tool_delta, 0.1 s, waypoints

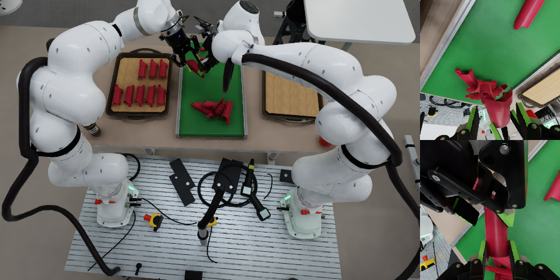R -12 872 727, -41 91 1, 68 31 66, 36. L -56 867 755, 47 85 -25, 69 -17 71, 57. Camera 1085, 1 91 42, 100 -1 0

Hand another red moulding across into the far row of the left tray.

R500501500498500501464 L501500509500500500460
